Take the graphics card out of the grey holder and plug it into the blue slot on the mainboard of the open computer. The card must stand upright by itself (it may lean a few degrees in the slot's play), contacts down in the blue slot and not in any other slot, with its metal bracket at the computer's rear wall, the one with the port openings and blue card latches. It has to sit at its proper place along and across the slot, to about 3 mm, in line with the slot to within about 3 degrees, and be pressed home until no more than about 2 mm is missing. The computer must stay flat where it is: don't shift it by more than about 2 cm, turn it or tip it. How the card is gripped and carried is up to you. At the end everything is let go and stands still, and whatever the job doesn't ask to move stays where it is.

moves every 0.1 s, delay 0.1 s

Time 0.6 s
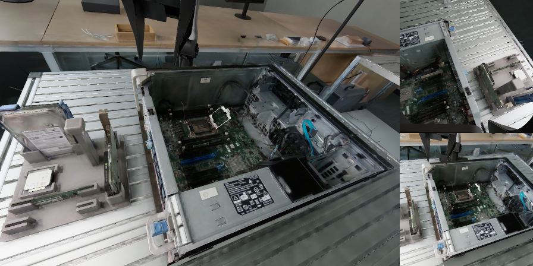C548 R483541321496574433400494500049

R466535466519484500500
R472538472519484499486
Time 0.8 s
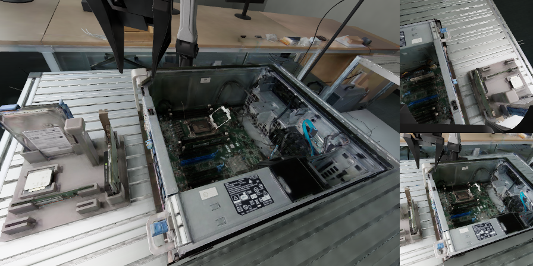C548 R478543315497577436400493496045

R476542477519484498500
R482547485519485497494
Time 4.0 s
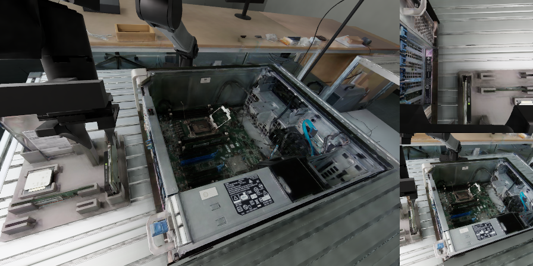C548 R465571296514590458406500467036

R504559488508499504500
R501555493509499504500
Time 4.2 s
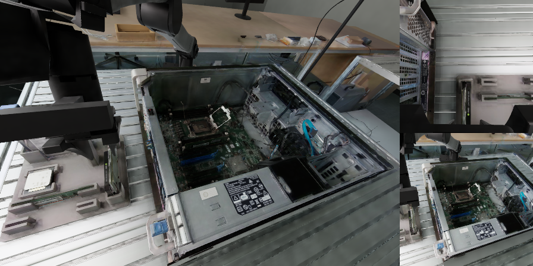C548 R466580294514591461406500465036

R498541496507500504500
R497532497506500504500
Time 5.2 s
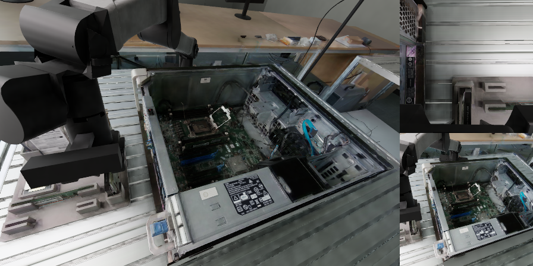C548 R465588292512593465406499465036

R502515501504500501500
R501510502503500501500
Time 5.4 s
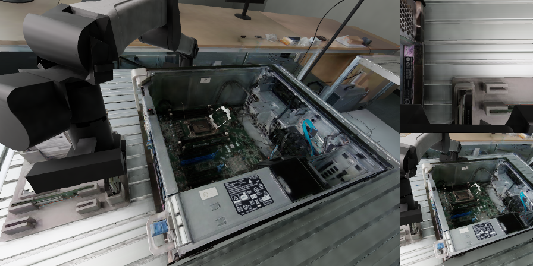C548 R466592292511593466406498465036

R500502504
R500497504
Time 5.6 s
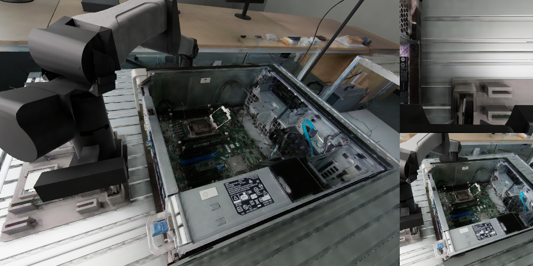C548 R466593292510594467406498465036

R500497504
R500497503
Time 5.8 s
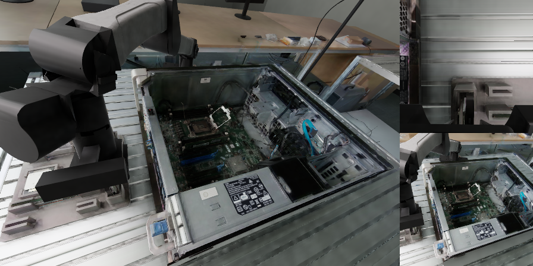C548 R466593292510594468406498465036

R500497502
R500497502
R500496501
R500497501
R500496501
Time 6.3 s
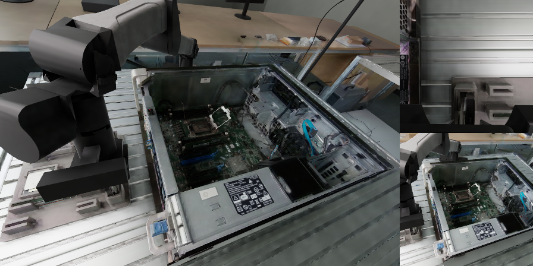C548 R466594293510594469406499465036

R500496500
R499496500
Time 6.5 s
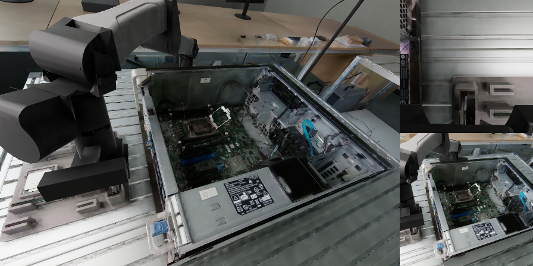C548 R466594293511595470406499465036

R499494498
R499494498
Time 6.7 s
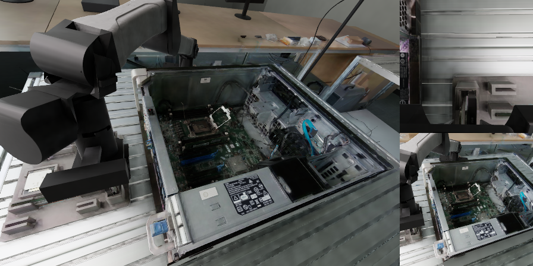C548 R466594293511595470406499465036

R499494498
R499494498498500500464
R499494497498500500464
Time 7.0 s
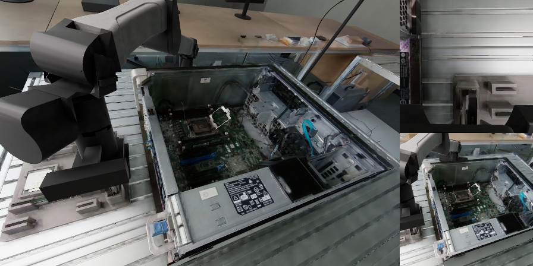C548 R466594294511595470406499465023

R499497497498500500477
R499498497499500500488
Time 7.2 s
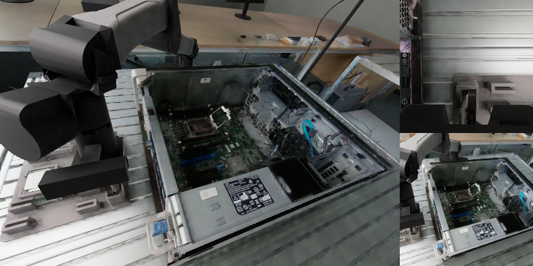C548 R466593293511595470406499465013

R499498497499500500488
R499498497499500500488
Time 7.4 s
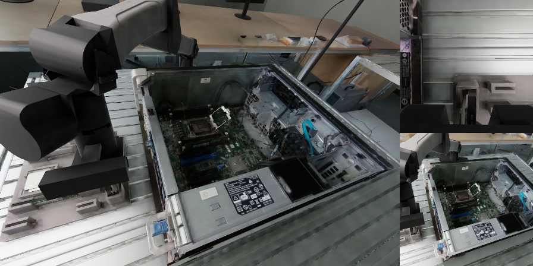C548 R466592293511594469406499465013

R500497498499500500490
R500497499499500499490
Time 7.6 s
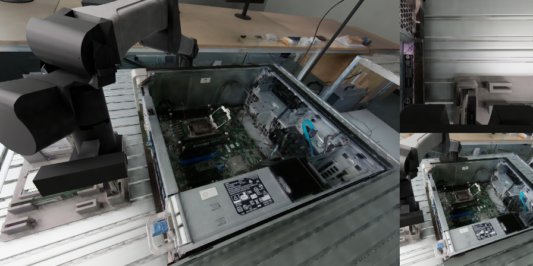C548 R466591293510594468406498465013

R500485500497500499490
R499474501495500498490
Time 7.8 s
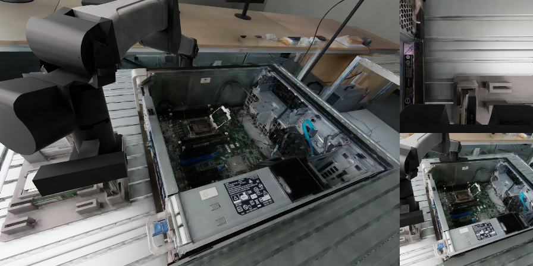C548 R466591293510594468406499465013

R503458504493497499490
R506444506492494501490
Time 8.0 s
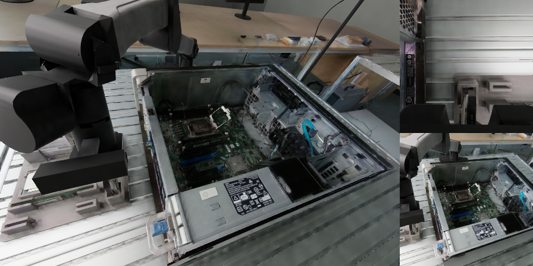C548 R466588294511594468406498465013

R507443505491493502490
R509450505493492502490
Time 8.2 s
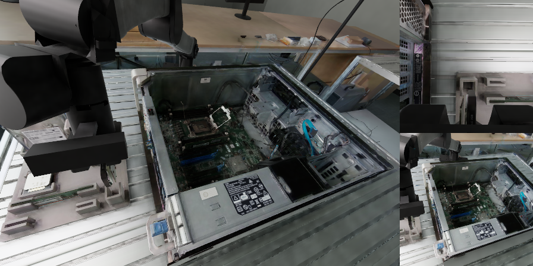C548 R466578294509592462407494463013

R509471507497494500490
R508490508501495499490
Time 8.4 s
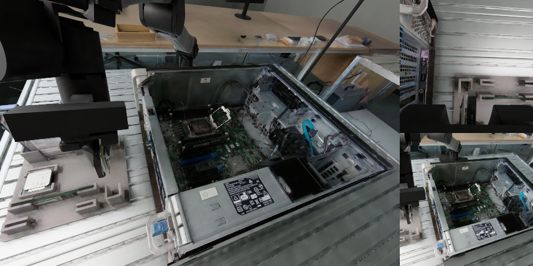C548 R466571294508591459408491462013

R508499506502496498490
R508500505502497498490
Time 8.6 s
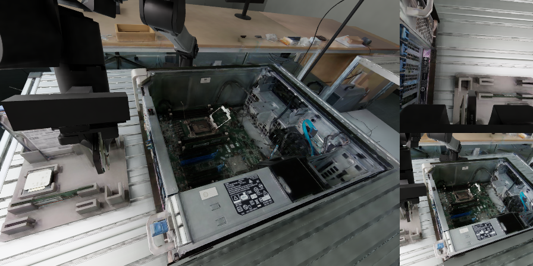C548 R466571294508591459408490461013

R508499505502497498490
R508499504501497498490
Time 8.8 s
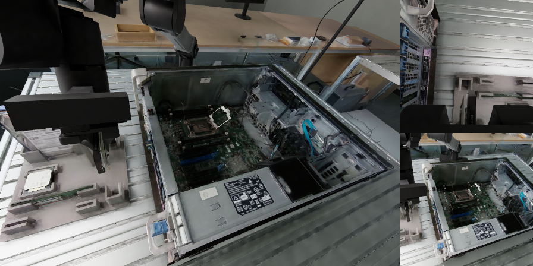C548 R466571295508591459409491460013

R508499503501498498490
R506498502
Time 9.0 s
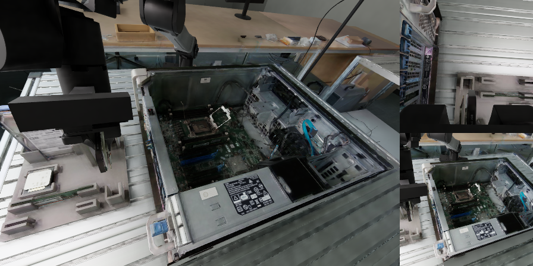C548 R467572296510592461409492459013

R504496500
R501496500
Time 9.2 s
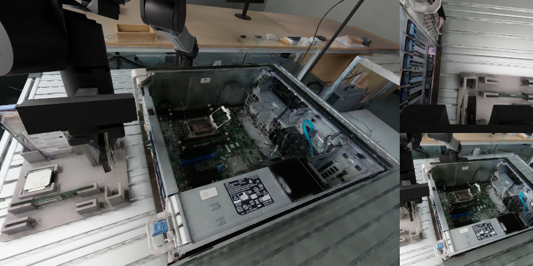C548 R468572296511591461409493458013

R500497500
hold
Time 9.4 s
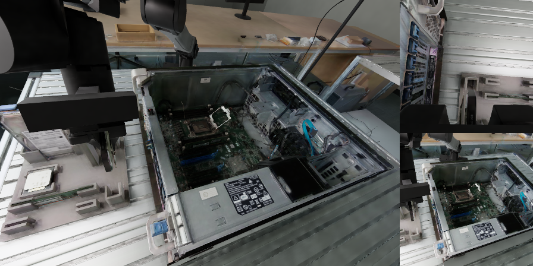C548 R468571296511591460409493458013

hold
R499502500
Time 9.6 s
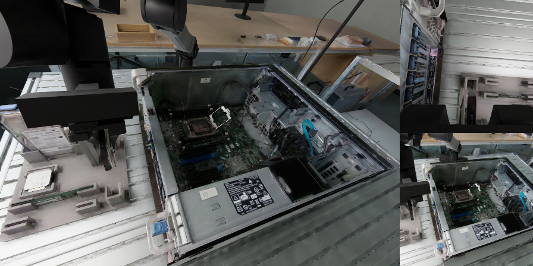C548 R468571296511591460409493458013

R499502500
hold
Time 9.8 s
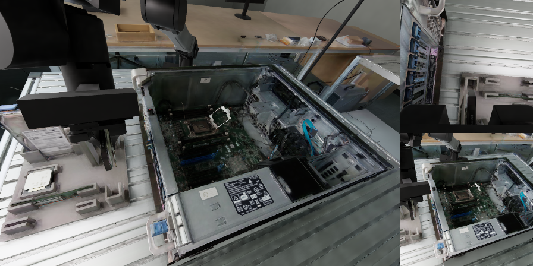C548 R468571296511591461409493458013

R499500498
R498498497
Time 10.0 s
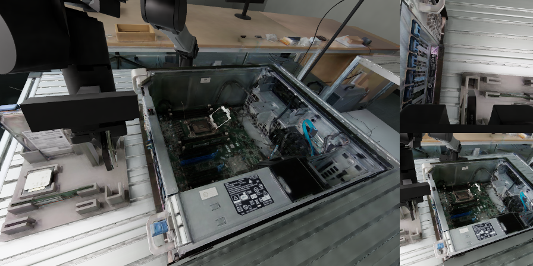C548 R468572296511592462409494458013

R498498497
R501487500497497502490
R504477503496495503490
R511458510494489506490
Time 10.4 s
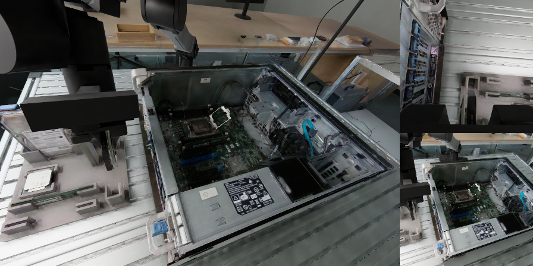C548 R468570297511591461410493457013

R518445515493485508490
R531440522494479510490
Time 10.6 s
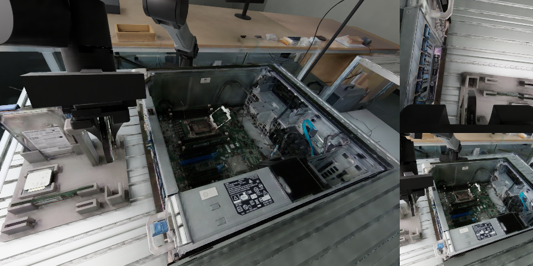C548 R470561298511590457413488453013

R540443527496476511490
R552461532502473512490
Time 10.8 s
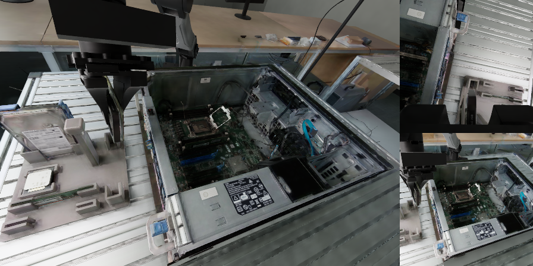C548 R475552300511587453418481446013

R558478534506472512490
R563498534510472512490
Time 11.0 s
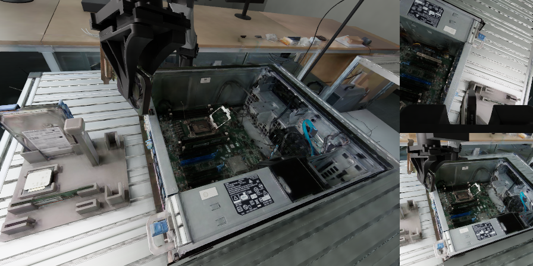C548 R487540305515586451430474433013

R564511533512472511490
R563521528513472511490
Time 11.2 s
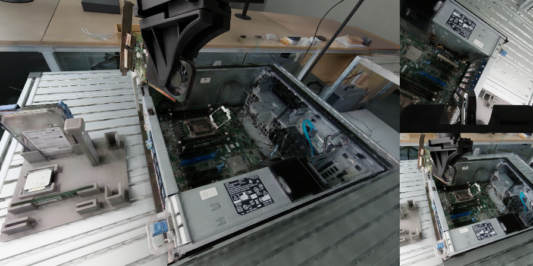C548 R500539310519588457443474422013

R560527523513471510490
R550539516513470510490
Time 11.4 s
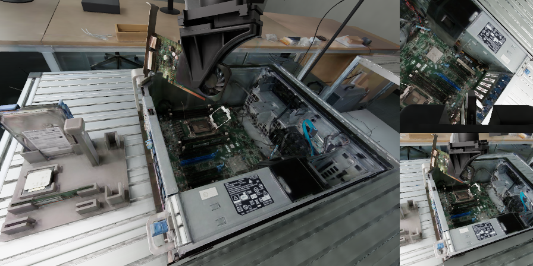C548 R512541313522591464458476413013

R540551510514469509490
R525568502515467508490
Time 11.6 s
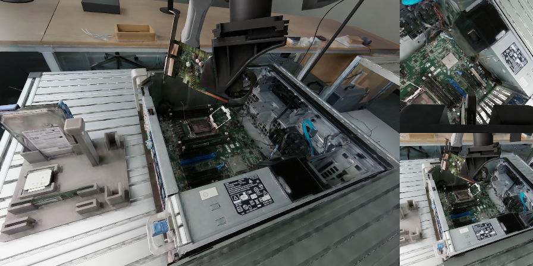C548 R521545316524593471474478406013

R515580495515466507490
R506589490516467506490
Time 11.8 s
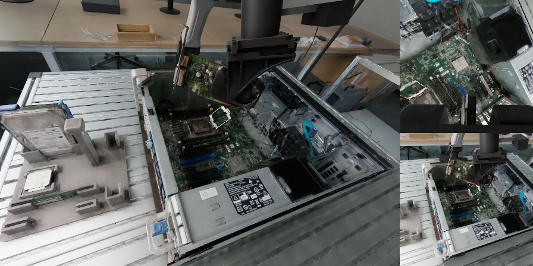C548 R524549316525594477486480403013

R502589486515467504490
R499577484511471502490
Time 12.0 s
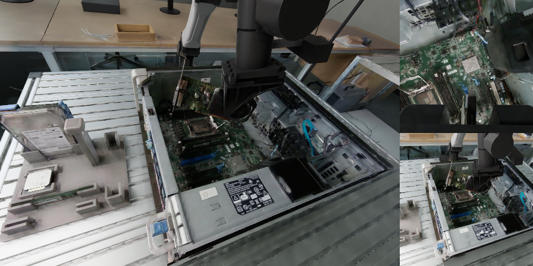C548 R525563316525597492506490401013

R495565486508475501490
R492553490507480501490
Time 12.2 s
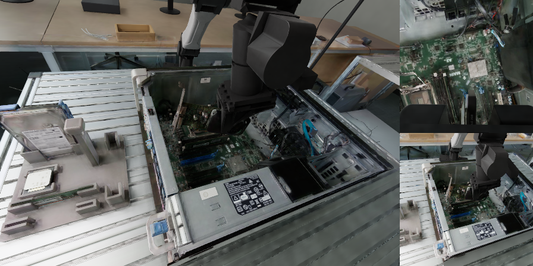C548 R524571314525597498519494402013

R492547493506483500490
R493542495507487500490
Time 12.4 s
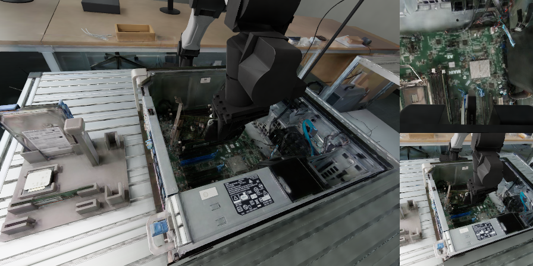C548 R524574313525597500525494403013

R494539497507490500490
R496534499507494501490
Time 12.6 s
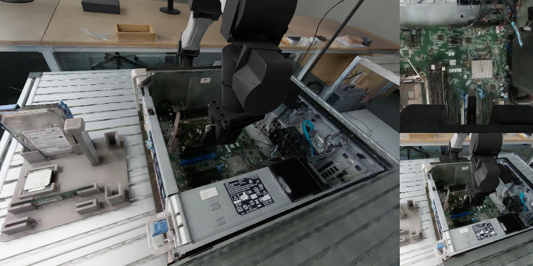C548 R523577312525597503532495406013

R497529500506497501490
R498524500505498501490
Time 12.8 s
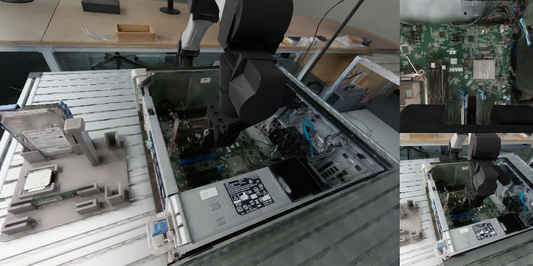C548 R522578312525597504534495406013

R498523501505499501490
R497523501505499501490
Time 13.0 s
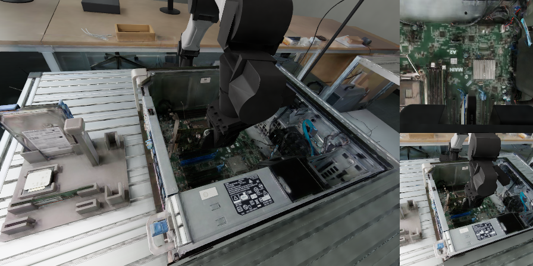C548 R522578312525597504535495406013

R497523501505500501490
R498523501505500501490
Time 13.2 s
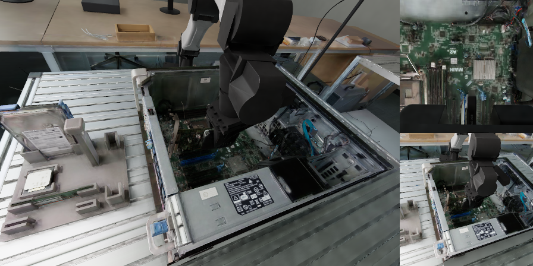C548 R522579312525597505535496407013

R498519501504500501490
R498510500
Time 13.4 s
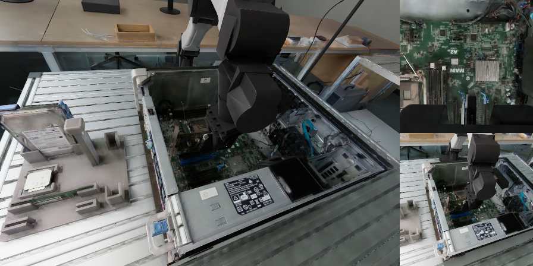C548 R522584312524597508535499406013

R498502500
R498498500
